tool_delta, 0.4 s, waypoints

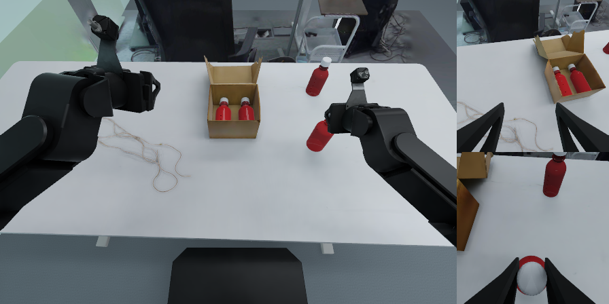R 273 424 355, -4 69 72, 100 1 4, 29. L -183 296 333, 18 58 79, 98 -1 -21, 60. Base. Camera 580, -1 87 50, 100 2 0

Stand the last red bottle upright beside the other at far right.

R507499495500502499471 L500500500500500500502 B500500500
